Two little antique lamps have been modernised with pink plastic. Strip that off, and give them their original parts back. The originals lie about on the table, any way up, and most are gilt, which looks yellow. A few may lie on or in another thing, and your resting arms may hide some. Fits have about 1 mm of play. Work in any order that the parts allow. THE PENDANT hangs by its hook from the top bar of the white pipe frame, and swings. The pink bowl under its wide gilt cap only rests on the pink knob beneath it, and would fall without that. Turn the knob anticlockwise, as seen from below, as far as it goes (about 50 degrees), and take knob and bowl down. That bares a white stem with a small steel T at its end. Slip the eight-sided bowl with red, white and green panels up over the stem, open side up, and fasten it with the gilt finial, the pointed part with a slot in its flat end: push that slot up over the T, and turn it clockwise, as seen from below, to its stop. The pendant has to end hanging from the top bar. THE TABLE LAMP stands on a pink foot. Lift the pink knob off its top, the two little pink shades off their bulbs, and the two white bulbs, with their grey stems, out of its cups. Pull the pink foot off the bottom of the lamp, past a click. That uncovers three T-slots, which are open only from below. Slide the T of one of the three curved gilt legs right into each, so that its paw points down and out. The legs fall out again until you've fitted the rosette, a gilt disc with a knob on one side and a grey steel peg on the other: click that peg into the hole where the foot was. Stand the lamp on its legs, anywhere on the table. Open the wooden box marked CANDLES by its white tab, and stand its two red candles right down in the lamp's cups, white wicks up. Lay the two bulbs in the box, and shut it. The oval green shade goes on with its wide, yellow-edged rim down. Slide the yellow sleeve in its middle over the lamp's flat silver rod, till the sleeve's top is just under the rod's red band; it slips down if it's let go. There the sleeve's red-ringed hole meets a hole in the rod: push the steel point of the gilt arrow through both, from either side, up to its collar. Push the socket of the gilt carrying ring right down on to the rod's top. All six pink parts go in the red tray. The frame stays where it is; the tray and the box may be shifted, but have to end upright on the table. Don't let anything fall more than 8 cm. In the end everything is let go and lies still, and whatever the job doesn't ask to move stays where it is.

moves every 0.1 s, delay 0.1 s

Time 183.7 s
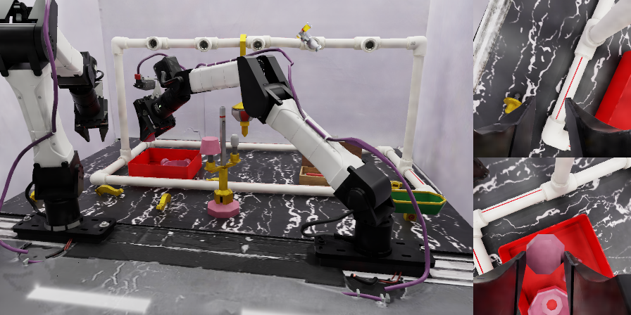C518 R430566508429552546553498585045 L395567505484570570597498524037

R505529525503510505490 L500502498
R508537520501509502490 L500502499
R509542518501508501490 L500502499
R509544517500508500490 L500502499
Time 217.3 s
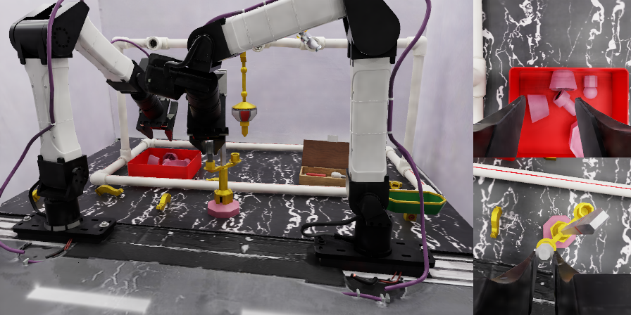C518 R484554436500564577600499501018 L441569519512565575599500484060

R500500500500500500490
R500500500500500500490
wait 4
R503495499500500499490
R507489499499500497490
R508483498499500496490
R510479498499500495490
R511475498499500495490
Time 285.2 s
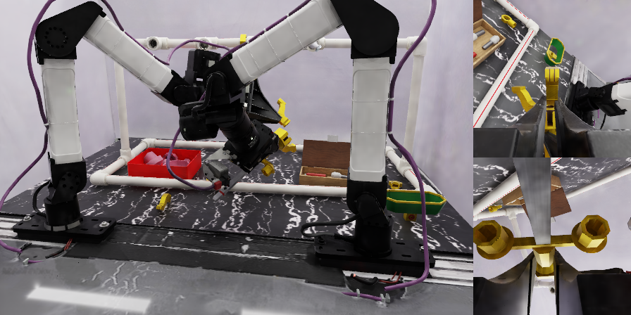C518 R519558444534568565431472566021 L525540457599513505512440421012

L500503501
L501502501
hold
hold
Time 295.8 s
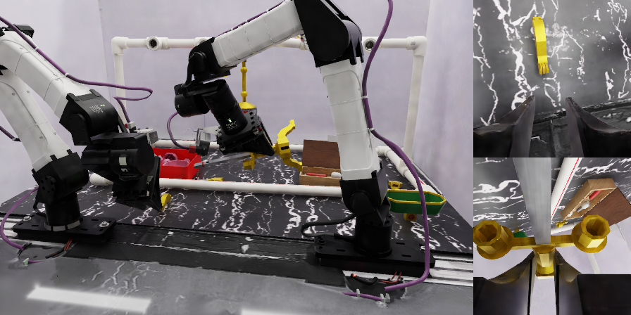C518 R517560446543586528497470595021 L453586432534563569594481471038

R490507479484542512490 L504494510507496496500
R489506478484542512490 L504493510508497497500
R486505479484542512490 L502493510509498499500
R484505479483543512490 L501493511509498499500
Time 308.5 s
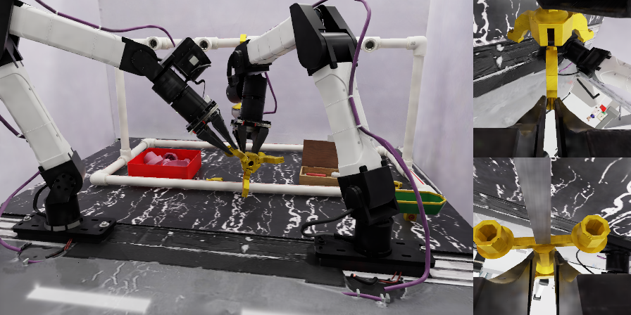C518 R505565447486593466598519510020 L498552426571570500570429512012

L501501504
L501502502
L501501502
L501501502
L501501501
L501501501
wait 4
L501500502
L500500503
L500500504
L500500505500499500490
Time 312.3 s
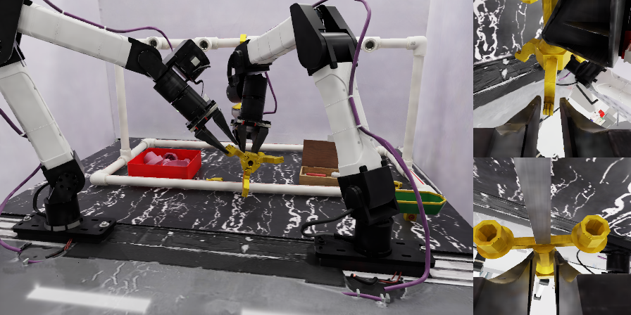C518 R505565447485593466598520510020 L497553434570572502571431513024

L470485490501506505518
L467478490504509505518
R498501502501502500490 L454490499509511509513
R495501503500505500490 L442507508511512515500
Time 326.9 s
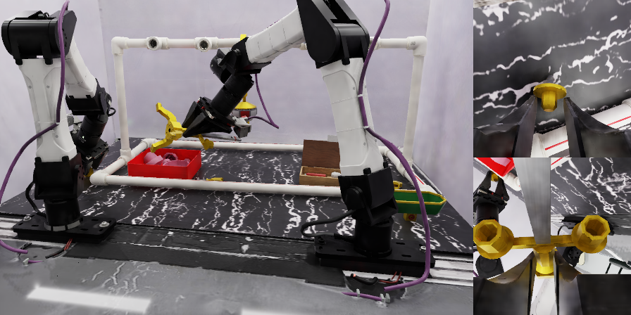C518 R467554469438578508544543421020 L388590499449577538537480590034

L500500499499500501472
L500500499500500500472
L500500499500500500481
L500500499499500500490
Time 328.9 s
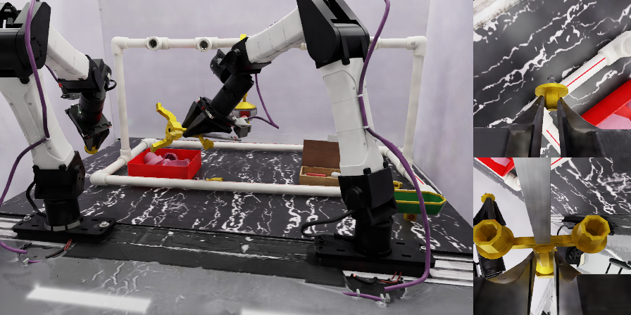C518 R467554469438578508544543421020 L397569491460570559573485567017

L546487458501551514490
L546486461502552514490
L544488462504551515490
L544491462504551515490
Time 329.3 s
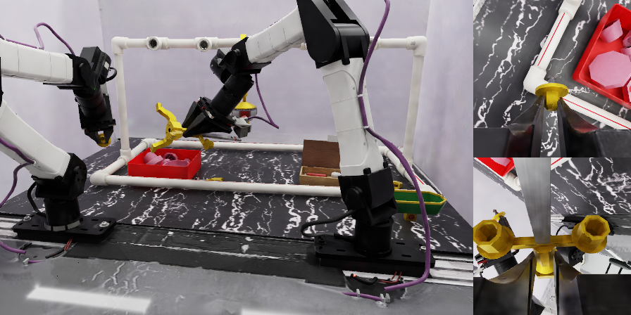C518 R467554469438578508544543421020 L411560480485562577597493525017

L544495461505551515490
L544496460505552515490
L544492461507552514490
L544486462509552513490
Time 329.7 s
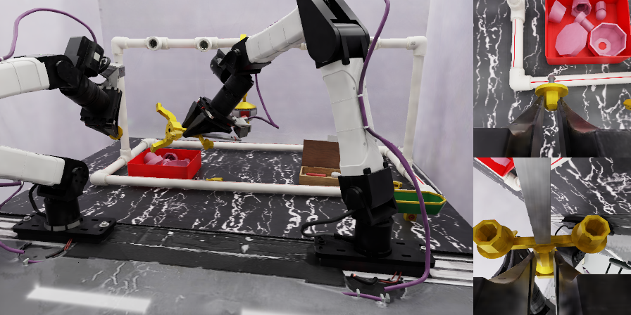C518 R467554469438578508544543421020 L423553470516553583597506477017

L544478465512550511490
L544468467516549508490
L543472472516544505490
L539480474515540504490
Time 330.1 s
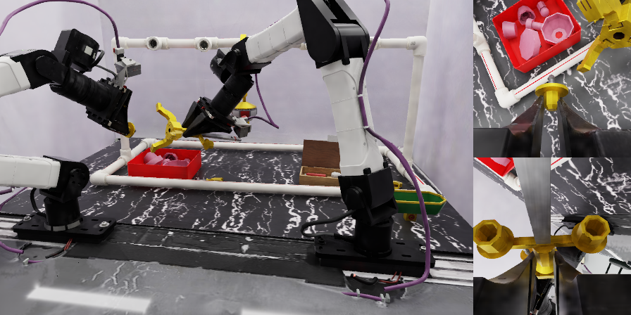C518 R467554469438578508544543421020 L434547459547550573575521437017

L534485482514531501490
L531484489514524497490
L528487498512515493490
L528491506511510490490
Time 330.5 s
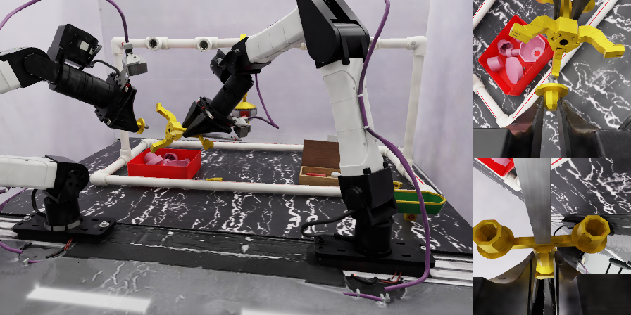C518 R467554469438578508544543421020 L442544454565545561553531421017

L526505507508507492490
L523514507505506494490
L519508504504505495490
L514500504504503495490
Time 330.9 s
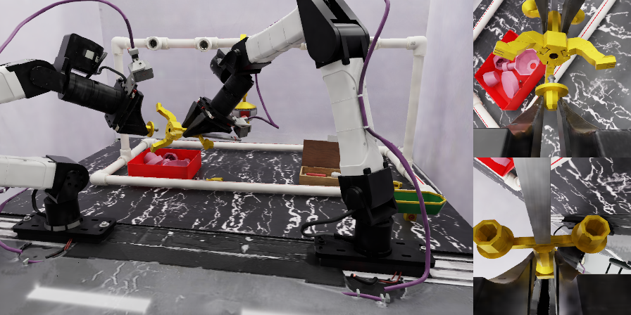C518 R467554469438578508544543421020 L447548455569542559549533419017

L512493503504503494490
L510494502504502495490
L509496502503502496490
L508497502503501496490
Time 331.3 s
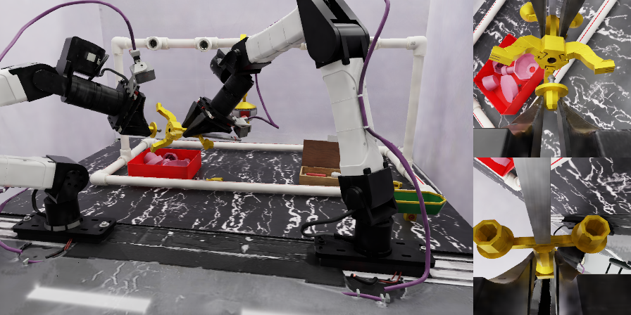C518 R467554469438578508544543421020 L449547455571540558548534419017

L506498502502501497490
L504498502502500497490
L502497501
L501498500
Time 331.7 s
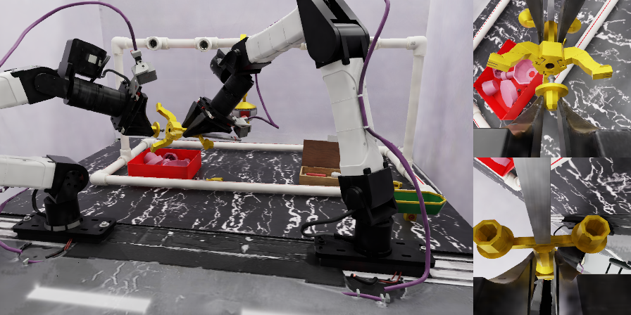C518 R467554469438578508544543421020 L450547456572537558548534419017

L501499499
hold
hold
L499502500
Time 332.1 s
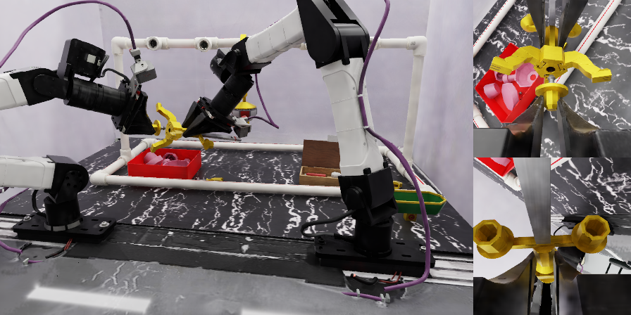C518 R467554469438578508544543421020 L451546456573535559548535419017

L499502500
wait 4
L500502502497500503490
L501503504496499506490
L501502505495499506490
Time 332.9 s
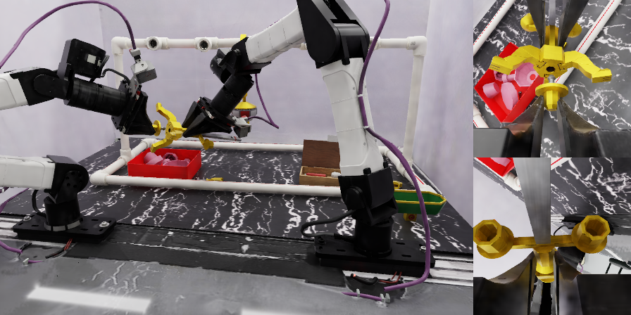C518 R467554469438578508544543421020 L451547456572536559548534419017

L502498504496500505490
L502491503
L502487503500500500490
L503488503
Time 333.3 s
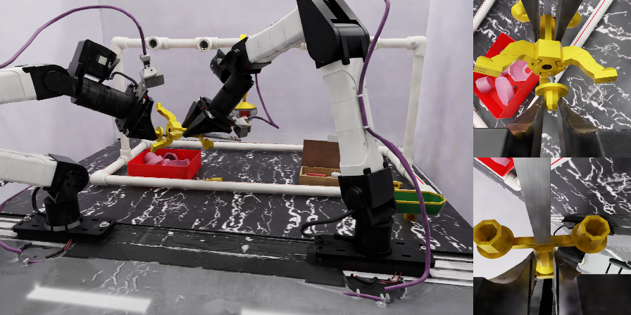C518 R467554469438578508544543421020 L452550457570544557547532418017

L504488504500500500490
L504488504500500500490
L504487504500500500490
L505486504
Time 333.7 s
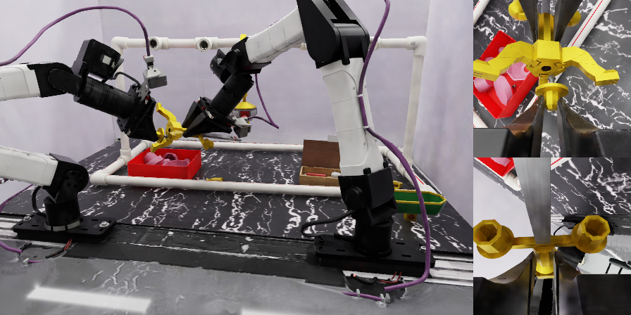C518 R467554469438578508544543421020 L452551458568547556546532417017

L505486505501501499490
L505485504
L504485504
R499499498 L504485503
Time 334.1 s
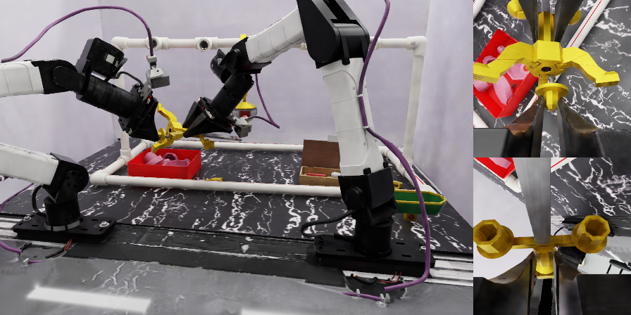C518 R467554469439579509544543421020 L453552458567549555546531417017

R499499498 L504485502502501498490
R499499498 L504485502502501498490
R499499498 L504485502502501498490
R499499498 L503486502502501498490
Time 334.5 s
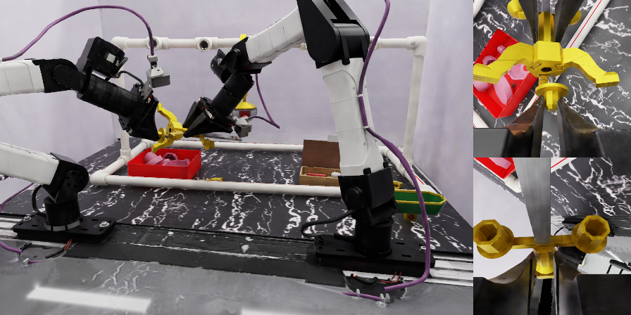C518 R467554469439579509544543421020 L453551458567549555545531417017

R499499498 L503489502502501498490
R499499498 L502494501
hold
hold
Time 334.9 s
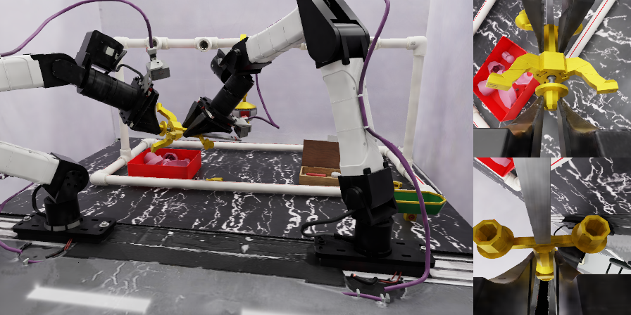C518 R467554469438578508544543421020 L454547459569547555546531417017

L499502500
L499502500
L499502500
L499502500
L499502500
L499502500
L499502500
L499502500
L499502500
L499502500
L499502500
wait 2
L500502499
L501502500
L502502500
L503502501501500500490
L504502502
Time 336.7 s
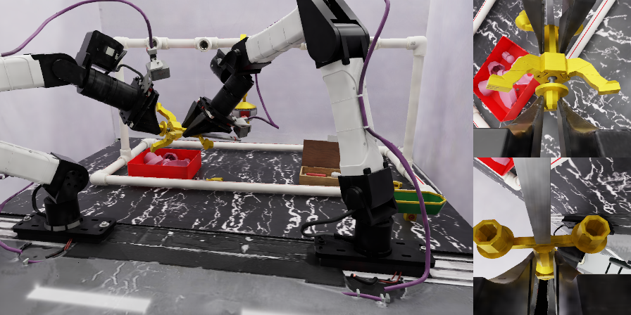C518 R467554469438578508544543421020 L454547459569547555545532417017

L506502504
L508503506
L508503506
L509503506502500498490
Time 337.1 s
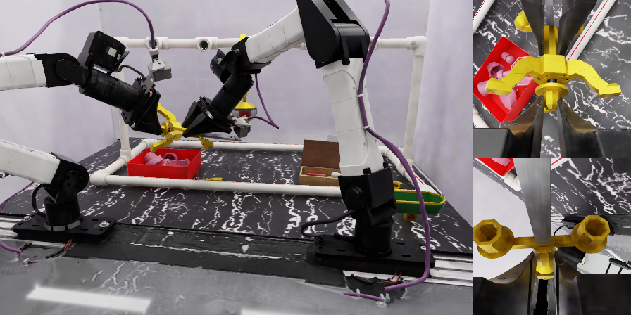C518 R467554469438578508544543421020 L455548460569547555545531417017

L509503505502500498490
L508503505502500498490
L509502505
L511502506502500498490
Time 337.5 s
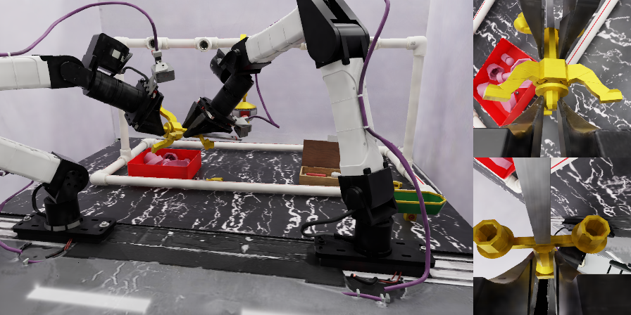C518 R467555470439579509544543421020 L456549461569547555545532417017

R499499498 L511501505502500497490
R499499497 L509501504502500497490
R499499497 L506500502502500498490
R498499496 L505500501
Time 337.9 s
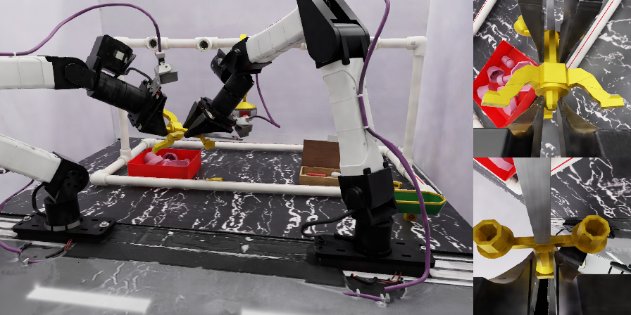C518 R467555470439579510544543421020 L457549462569547556546532417017

R498499496 L505500501
R498499496 L505500501
R498499496 L505500501
R497498497 L504499501
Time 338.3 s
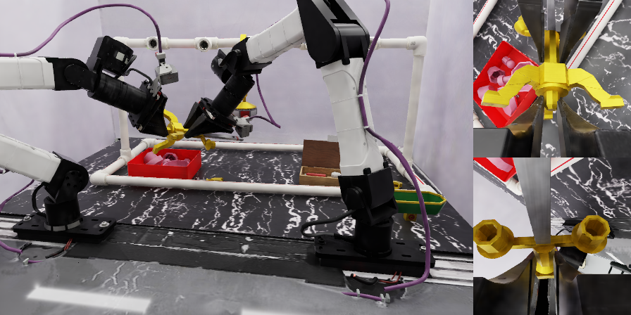C518 R468555470440579510544543421020 L458550462568546556546533417017

R497497497 L503498501
R497497497 L503498501
R496497496 L503498501
R496497496 L501498499500500498514
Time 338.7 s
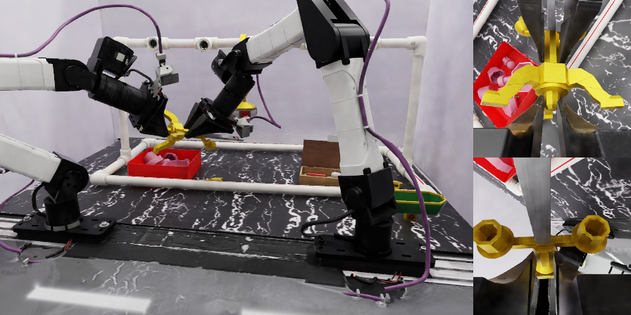C518 R468555470440579510543543421020 L458550462568546556546533417017

R496497497 L499497498500500498514
R496497497 L499498498500500498512
R498498499 L497501496499500500500
R499499500 L494506493497501502500
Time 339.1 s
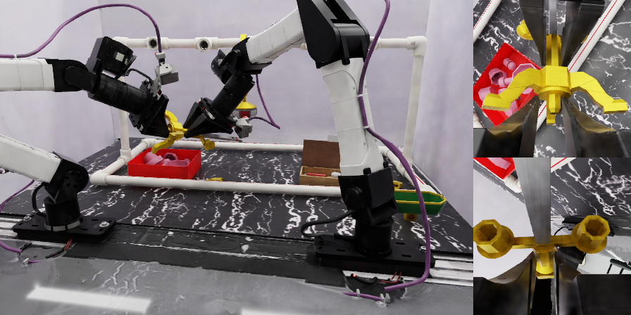C518 R467555469439579508544542421020 L458549463569545557546533418029

L490510490495501504500
L484505485496501504500
L479499481496500503500
R501500503 L478492481497500503500
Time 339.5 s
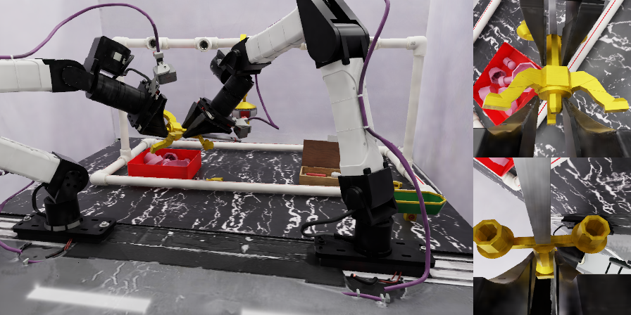C518 R466554468438578507545542421020 L457549461569545557546533418029

R504500507 L478486482497500503500
R506502510502503498490 L483476486497500503500
R506502510502503498490 L487472490496500503500
R505502508502502498490 L489468490494499503500
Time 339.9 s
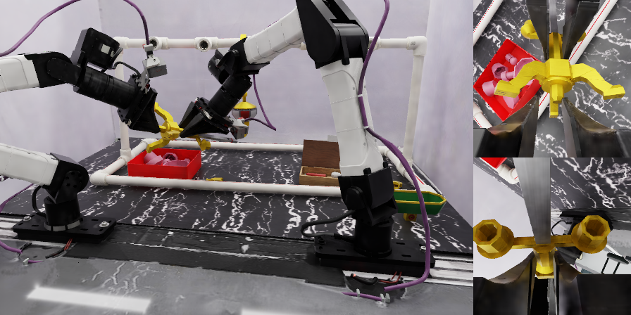C518 R465554466436577504545542421020 L453544458570544557546533418029

R505502508502502498490 L490470489491499503500
R504502510505502498490 L480489488483493506500
R503501513507501498490 L470505489476487507500
R497501511514497498490 L456520492470477507500
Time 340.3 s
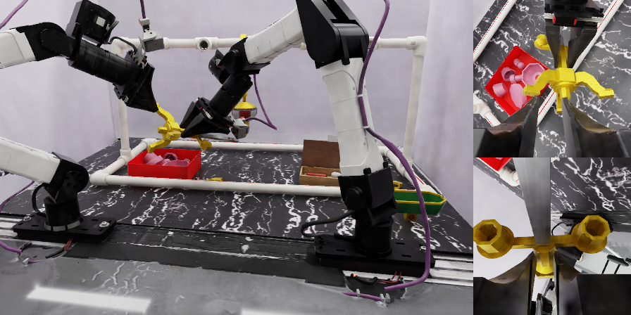C518 R466554467437578506545543422020 L452533458569545557548530418029

R490499509519493498490 L448527493466470506500
R481498506526488499490 L442532490465465505500
R475498503530485499490 L440533486466463503500
R468498499533481499490 L439532481468461502500
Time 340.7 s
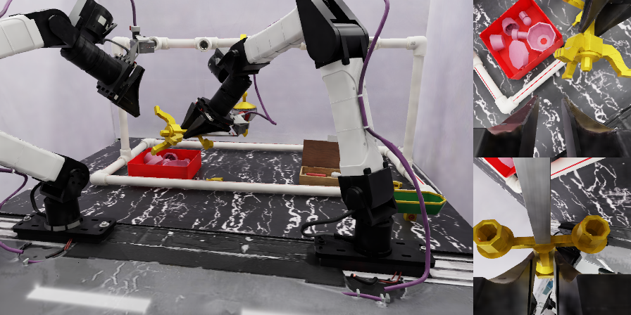C518 R465555470439578514551552431020 L438539461547563562572513432029

R467500498533480499490 L440530477470460501500
R469502501534481498490 L441528473473459500500
R471504505534482498490 L442527472475458500500
R471506507535483498490 L442527468478457500500
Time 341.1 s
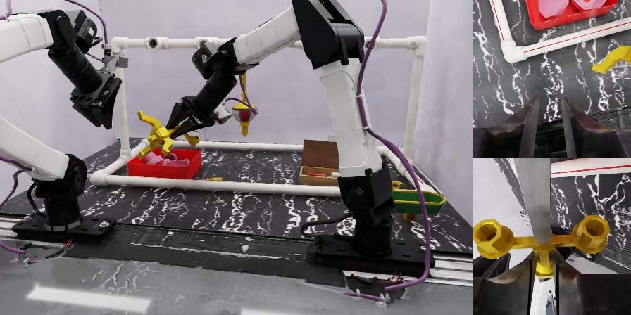C518 R456554467436574523563567459020 L418547461519577561595502468029

R470508506534483498490 L443530465479456500500
R470510505534484497490 L445533461480456499500
R469514504534484497490 L448533458482457499500
R470517503534485496490 L458530458484462498500
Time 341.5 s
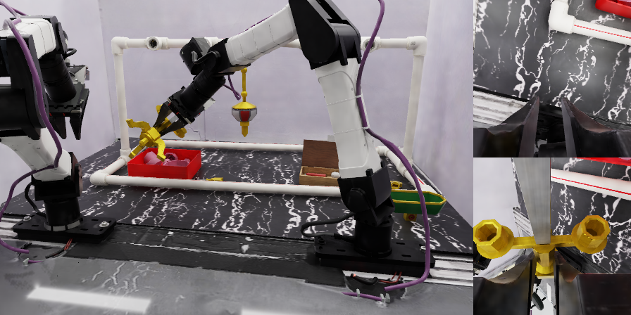C518 R449551467432566532568573493020 L399554456491584554599501515029

R469518504534485496490 L467527461486467497500
R469516504535486496490 L479522466488475496500
R468513506536486496490 L486518471490480496500
R468510506537487497490 L495512478492488496500
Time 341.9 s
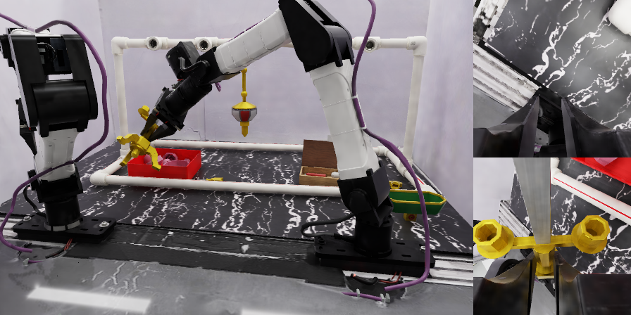C518 R441554464428559537569568525020 L386561448475589539588503548029

R468508506537487498490 L502507483493494496500
R468506505537488499490 L506505486494497496500
R468505504537488500490 L507504487495498496500
R467504504538490500490 L507504487495498496500
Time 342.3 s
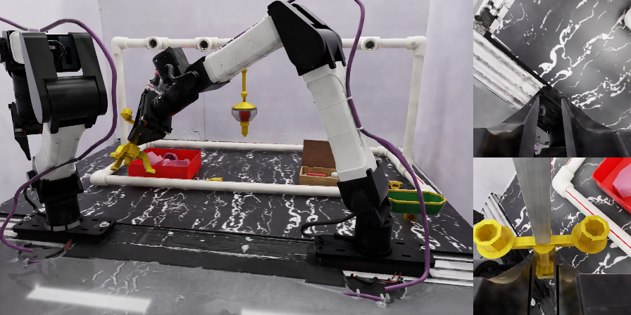C518 R434556463424551540565556552020 L384562446473589536584504554029

R466504503539491501490 L508504487495498496500
R464506502539494500490 L508504487495498496500
R462509501539496500490 L508503488495499496500
R461516498536499500490 L507503490496499497500
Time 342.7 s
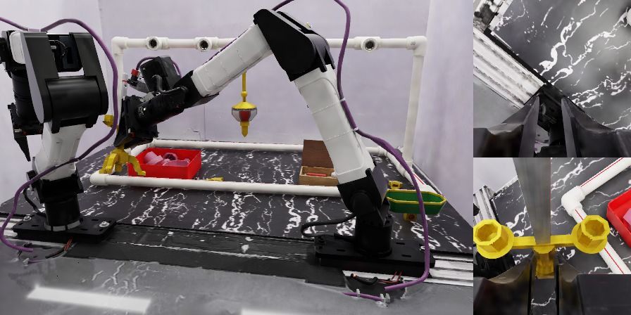C518 R425558461419540543556531577020 L384563445474590534584504555029

R460520495534500500490 L505501494
R463518494527501501490 L503500497
R467511494522502503490
R475493502517503507490
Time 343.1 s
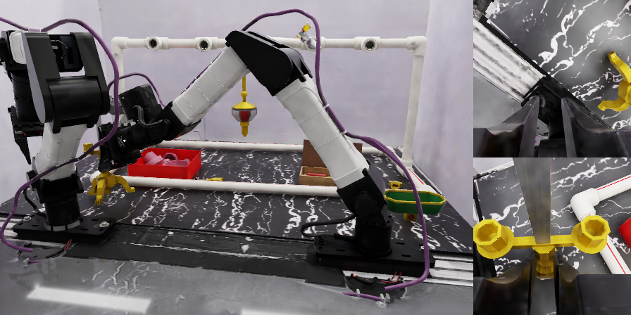C518 R416573455419537545551507586020 L386564442476592531583503555029

R482478508513505510490 L499499502
R489478511509506509490 L499499502
R491480510508506509490 L499499502
R492482510507505508490 L499499502
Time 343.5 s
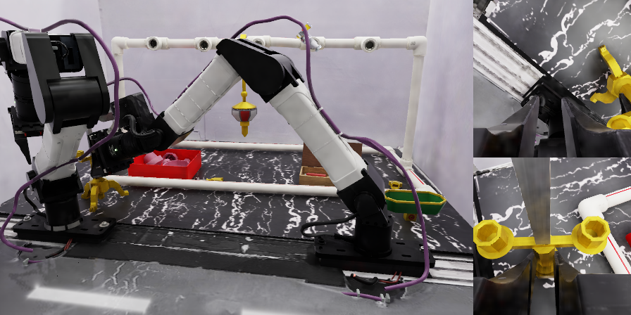C518 R412573453418534546549501587020 L386564442476592531583503555029

R492484509506505508490 L499499502
R492485508505504508490 L499499502
R493486506504503507490 L499499502
R494487502503502506490 L498499502
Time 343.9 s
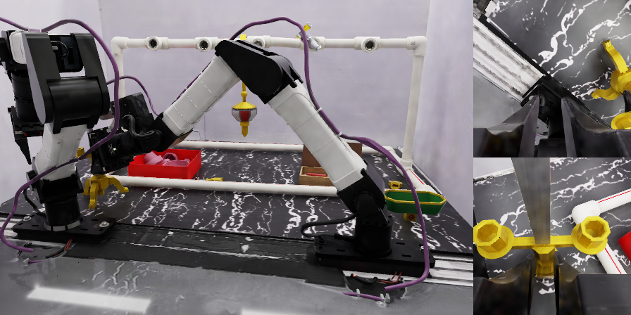C518 R412572456419530550552499585020 L386564442476592531583503556029

R495489500502501505490 L499499502
R496492498501500504490 L499499502
R497496498 L499499501
hold
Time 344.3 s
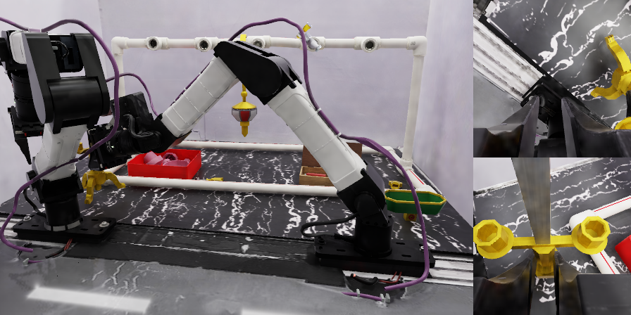C518 R410569456419524553554499584020 L386564442476592531583503556029

R500502499
R501503499
R501503500
R501503499
R501503500
R501503499
R501503499
R501503499
R501503500
R501503499
R501503499
R501503499
R501509500
R501513500
R501517500499499498490
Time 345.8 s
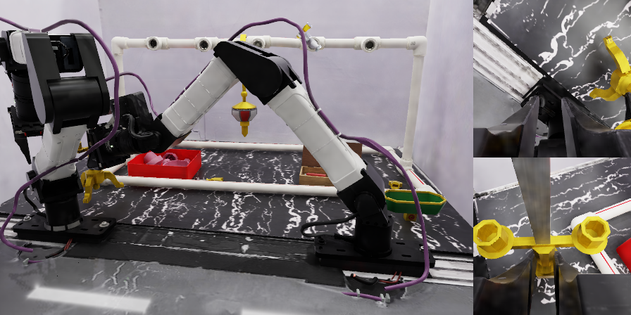C518 R410569456418524552554499584020 L386563442475592531583503556029

R500515499
R500512499
R500508499
R500508500
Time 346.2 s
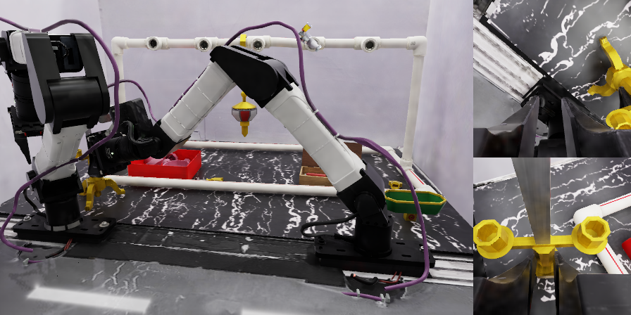C518 R410574455418527551553499585020 L386563442475592531583503556029

R500509501
R500509500
R500507500
R501505499
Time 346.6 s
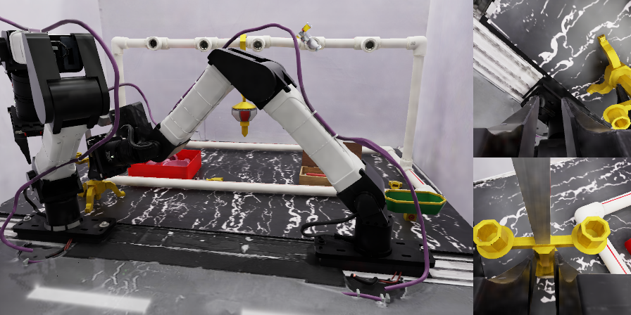C518 R410575455418526551553499585020 L386563442475592531583503556029

R502504500
R502505500
R502505500
R502506500
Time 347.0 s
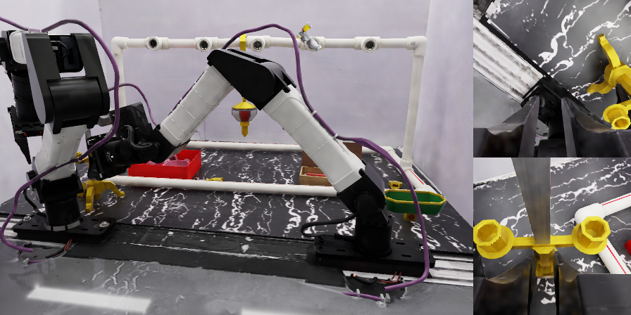C518 R409575456418526551553499585020 L386563442475592531583503556029

R502506500
R503506499
R503506499
R502505499
